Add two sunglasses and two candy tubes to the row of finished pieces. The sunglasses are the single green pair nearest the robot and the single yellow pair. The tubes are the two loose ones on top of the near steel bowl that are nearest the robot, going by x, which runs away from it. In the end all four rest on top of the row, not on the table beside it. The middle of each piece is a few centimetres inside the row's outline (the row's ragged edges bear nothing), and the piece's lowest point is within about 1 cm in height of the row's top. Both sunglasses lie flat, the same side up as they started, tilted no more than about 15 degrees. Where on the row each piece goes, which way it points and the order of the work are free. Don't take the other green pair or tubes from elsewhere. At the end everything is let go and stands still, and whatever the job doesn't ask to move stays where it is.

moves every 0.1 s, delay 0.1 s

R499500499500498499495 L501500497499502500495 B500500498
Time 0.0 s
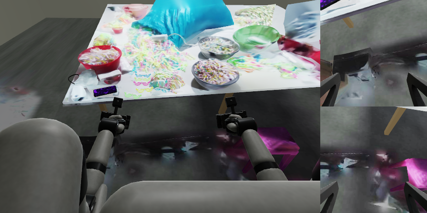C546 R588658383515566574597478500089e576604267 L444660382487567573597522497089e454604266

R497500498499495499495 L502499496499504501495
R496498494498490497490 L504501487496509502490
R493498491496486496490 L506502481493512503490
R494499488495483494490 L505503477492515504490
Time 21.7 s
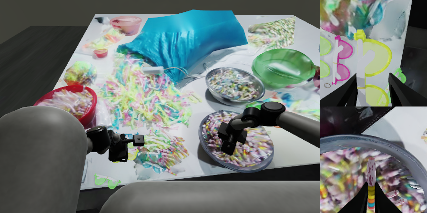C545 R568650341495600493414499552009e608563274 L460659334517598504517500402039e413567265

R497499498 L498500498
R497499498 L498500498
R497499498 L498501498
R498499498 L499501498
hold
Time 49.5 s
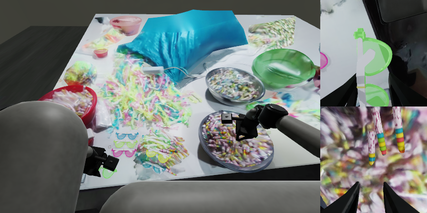C545 R586650353491600503527500596032e607571269 L438659318516599495473500404039e406546262

hold
R499506501 L506500504
R498513501 L512500508
R496519501500499500500 L523499516500502500500
R494519501 L532497522501504499500
R495518500 L533497523502503499500
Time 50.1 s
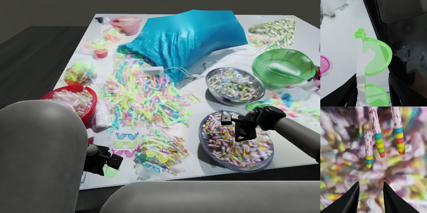C545 R586654354491600503528499596032e605573269 L443659320515599493473497404039e407549264

R495516499 L531496525502502500500
R497514499 L531497525501503500500
R498514499 L534497527501503499500
R498511499 L521498520
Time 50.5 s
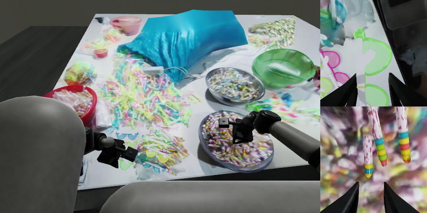C545 R586660354491600503528499596032e603576270 L456659328516598492468498405039e411557267

R498508499 L520498520502501500500
R497506500 L523498522501502501500
R498507500 L532497525
R498505499 L526497519501502499500
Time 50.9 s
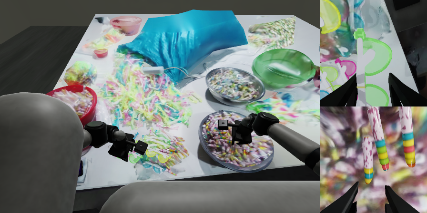C545 R586662354491600503528500596032e602577270 L465658335515599492467498406039e415563272

R498504499 L523498518501502500500
R498502499 L524500518500503501500
R498502499 L533499523501503500500
R498502499 L527497518
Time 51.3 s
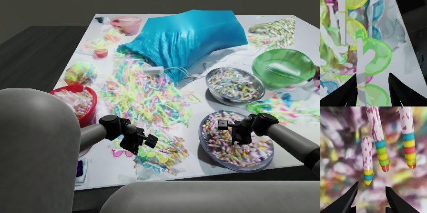C545 R586663354491600503528499596032e601578270 L475658342515599492464498407039e421569277

R498502499 L524498517501502499500
R498502499 L524500518
R498502499 L531499522500502500500
R498502499 L527496517
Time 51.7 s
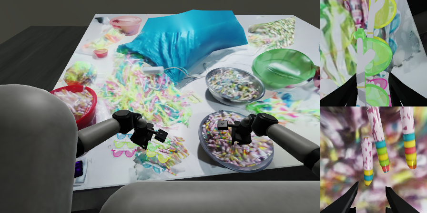C545 R586663354491600503527499596032e601578270 L485658349515599492462498408039e429573283

R498501499499499501495 L526497518501503500500
R499501499499499501495 L526500519501503501500
R499501499500500500490 L531499520500503500500
R499501498500500500490 L536499520501504498500
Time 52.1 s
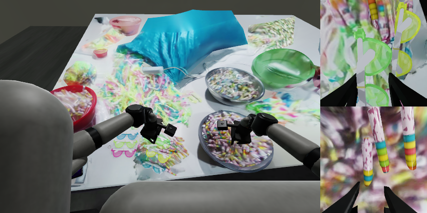C545 R585663354491600503526499597027e601578271 L494658356514599492460498408039e438576289

R499501498500500500490 L533503521501504499500
R500502497499500500490 L523511517
R500502497499500500491 L517515513
R500502497499500500493 L510519508
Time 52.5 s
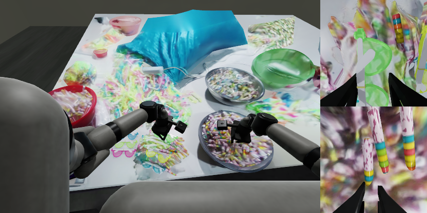C545 R585663355491600503526499597013e601578271 L505661361514599490457497410039e450578295

R500502497499500500495 L506522505
R501497498499501500495 L504517502
R501491498500501500495 L503512500
R500482499500500500495 L503505502
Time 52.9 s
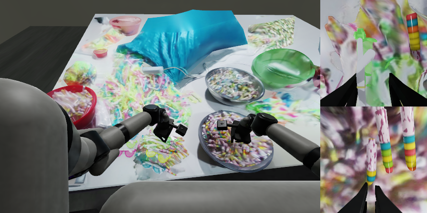C545 R585663354491600503526499597008e601577271 L506668362514599491456497410039e456579297

R500478500500500500505 L502501503
R501479501 L502500502
R501483502 L502500502
R501485502 L502500502
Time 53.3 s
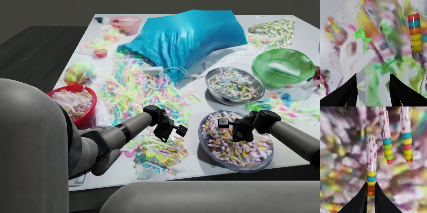C545 R585657353492600503526499597009e604575269 L506669363514599491456498410039e457579297

R500486502 L502500502
R500486502
R501486503
R501487503
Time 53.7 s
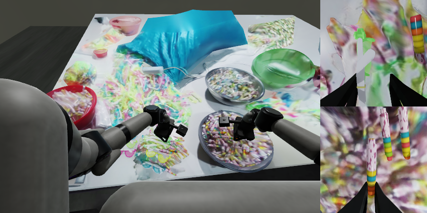C545 R585654353492600502526500597009e605573269 L507669363514599492456499410039e457579297

R500488502
R500487503
R500489503
R501492503
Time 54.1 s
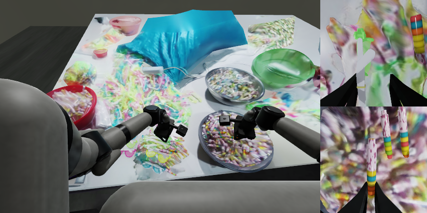C545 R585652353492600502525500597009e606572269 L507669363514599492456499410039e457579297

R501493503
R501494503
R501494503
R501494504
R501494503
R501494503
R501494503
R500494503
R501494503
R501495503
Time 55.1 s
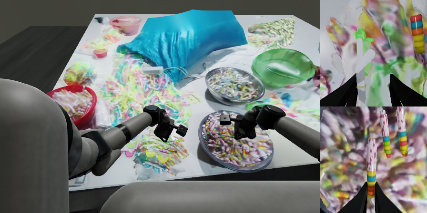C545 R585651353492600502526500597009e606571269 L507669363514599492456499410039e457579297

R500496502
R500496502
R500495503
R500495503
R500496502
R500496502
R500496502
R500496502
R500496502
R501497502
R501498501
hold
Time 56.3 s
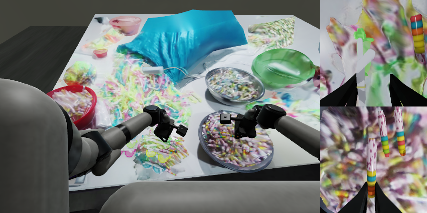C545 R585650353491600503526500597009e606571269 L507669363514599492456499410039e457579297

hold
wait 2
L500500500500501500514
L500500500500500500511
L500499501500500500508
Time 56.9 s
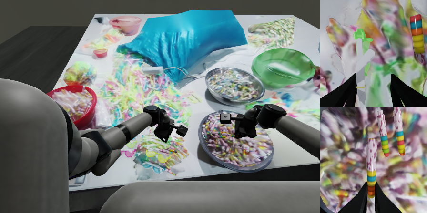C545 R585650353491600503526500597009e606571269 L507669363515599491456499410045e457579297

hold
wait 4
L499493500
L499487500
L499473500
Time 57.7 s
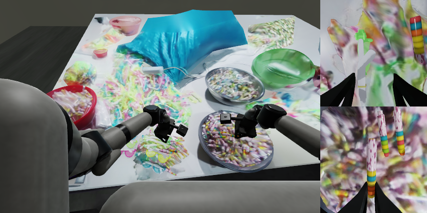C545 R585650353491600503526500597009e606571269 L507668363516598492456500410049e456579297

L495467498
L493473498
R494500501 L482479496
R488500501 L473481490
